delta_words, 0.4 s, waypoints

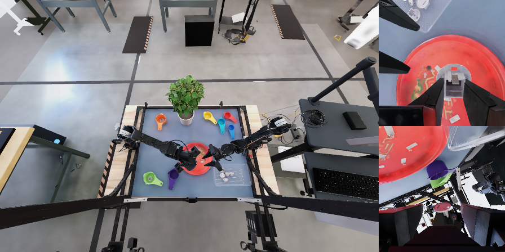R 102 895 161, -87 38 -32, 16 -41 -90, 52. L 25 885 153, 52 85 -12, -70 35 -62, 17. Camera 1035, 0 90 43, 100 0 0

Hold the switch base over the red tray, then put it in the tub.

R tipaway 0 L right 36 up 17 away 14 tipaway 6 cw 12 tipright 11 close 17
